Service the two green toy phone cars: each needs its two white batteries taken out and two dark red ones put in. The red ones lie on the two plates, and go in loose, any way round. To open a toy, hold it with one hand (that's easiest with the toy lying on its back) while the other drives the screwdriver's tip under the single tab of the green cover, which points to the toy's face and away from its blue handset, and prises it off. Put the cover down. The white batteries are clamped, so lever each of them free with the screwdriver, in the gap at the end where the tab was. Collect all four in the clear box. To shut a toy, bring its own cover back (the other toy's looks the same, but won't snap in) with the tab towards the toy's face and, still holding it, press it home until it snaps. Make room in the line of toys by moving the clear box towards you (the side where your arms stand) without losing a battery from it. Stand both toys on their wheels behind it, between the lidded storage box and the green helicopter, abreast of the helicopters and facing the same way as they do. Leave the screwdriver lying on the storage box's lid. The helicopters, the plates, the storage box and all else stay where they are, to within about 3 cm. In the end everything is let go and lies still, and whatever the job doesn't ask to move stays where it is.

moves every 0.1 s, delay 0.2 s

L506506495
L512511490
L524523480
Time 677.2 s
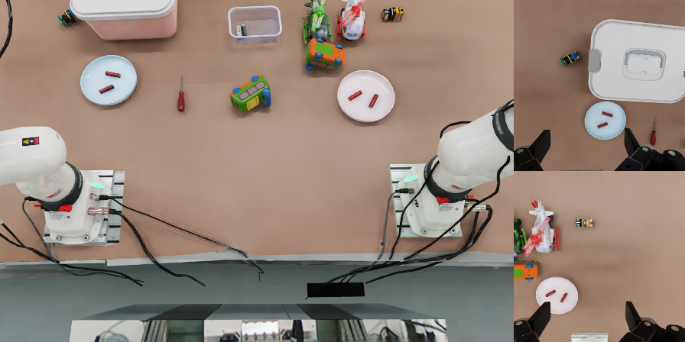C574 R626660444503599485600497502089e625592336 L351661450505599490599496511089e359593338

L535531472502500501500
L547540460503500501500
L554545449504500501500
L558548442505499501460
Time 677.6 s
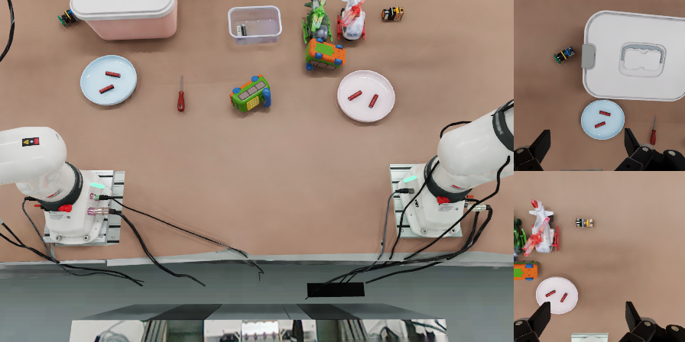C574 R626660444503599485600497502089e625592336 L357668447504599489600497509089e360592336

L557549439505499501460
L556550439505499500462
L554550440505499500479
L553550442505499500494
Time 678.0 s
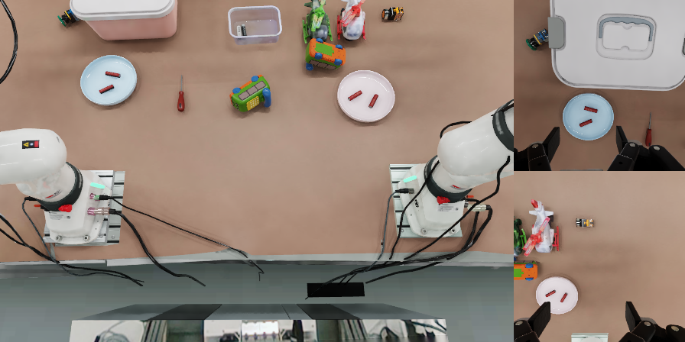C574 R626660444503599485600497502089e625592336 L375684434503599490600498508063e365589325

L553550444505498500500
L553549445505498500500
L553549446505499501500
L553548447505499501500
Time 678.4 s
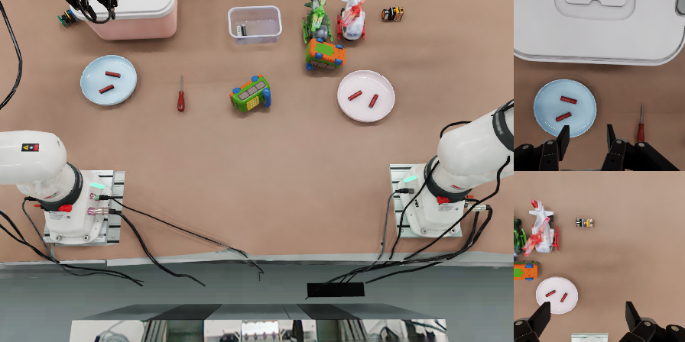C574 R626660444503599485600497502089e625592336 L393701419502600492600498507049e368588316

L553548449505499500500
L552547450505499500500
L552548452504499500500
L549546457503499499500
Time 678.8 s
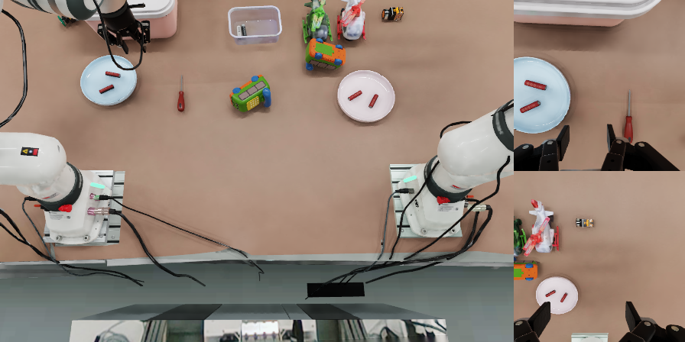C574 R626660444503599485600497502089e625592336 L410718404500600495600500506049e371588313

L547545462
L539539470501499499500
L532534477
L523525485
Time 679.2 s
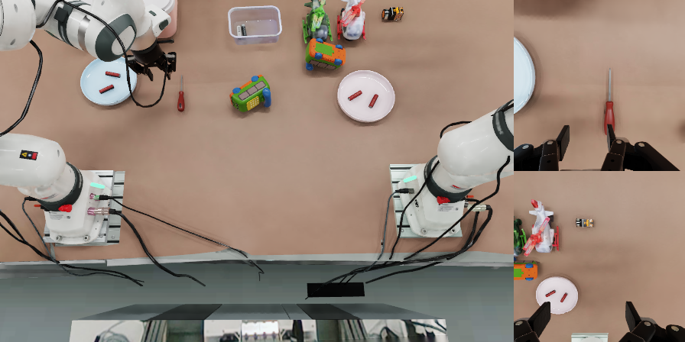C574 R626660444503599485600497502089e625592336 L425731390500600498600500506049e375589316

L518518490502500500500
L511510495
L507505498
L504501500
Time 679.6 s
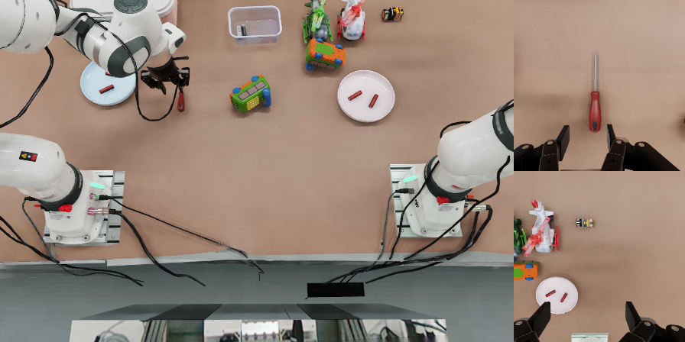C574 R626660444503599485600497502089e625592336 L432738384500600498600500506049e377590323

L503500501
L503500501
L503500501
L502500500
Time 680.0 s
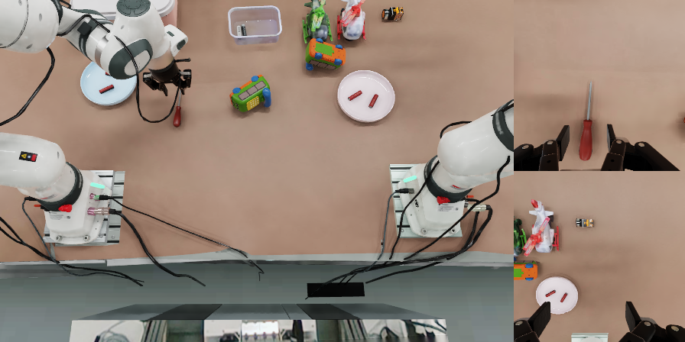C574 R626660444503599485600497502089e625592336 L432739384500600498600500506049e377590324

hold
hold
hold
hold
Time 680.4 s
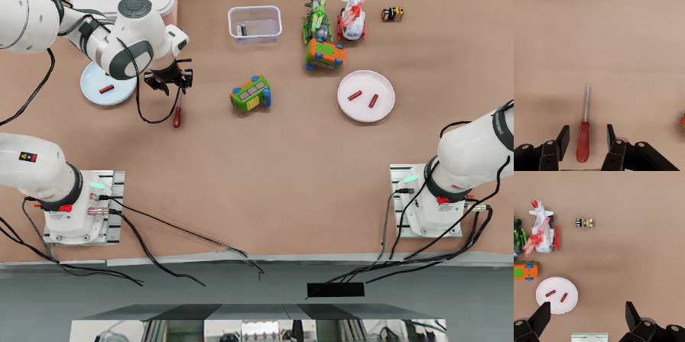C574 R626660444503599485600497502089e625592336 L433739384500600500600500506049e377590324

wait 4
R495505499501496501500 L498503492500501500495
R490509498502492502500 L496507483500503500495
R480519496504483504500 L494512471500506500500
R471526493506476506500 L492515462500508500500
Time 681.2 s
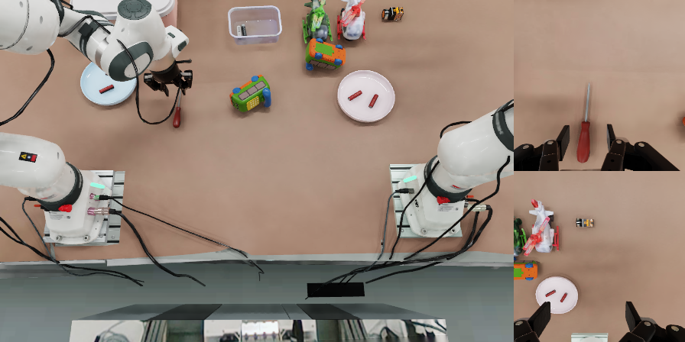C574 R625660444503599485600497503089e624592336 L433740383500600500600500506047e377590323

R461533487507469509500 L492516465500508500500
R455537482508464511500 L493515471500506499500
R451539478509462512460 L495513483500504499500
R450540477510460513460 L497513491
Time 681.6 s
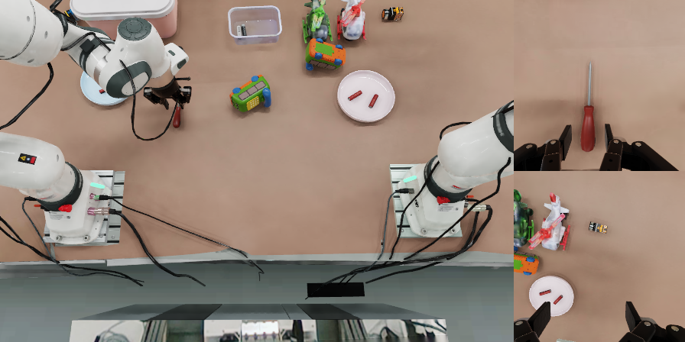C574 R618669445502599490596501527089e624591334 L431745374500600500600500500045e378590323

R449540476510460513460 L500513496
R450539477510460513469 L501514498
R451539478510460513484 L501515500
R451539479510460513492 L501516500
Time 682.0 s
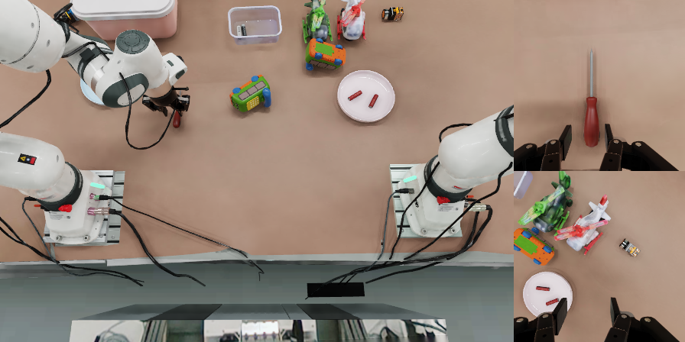C574 R604682442494600496577507564052e624590328 L430748370500600501600500497045e378591324

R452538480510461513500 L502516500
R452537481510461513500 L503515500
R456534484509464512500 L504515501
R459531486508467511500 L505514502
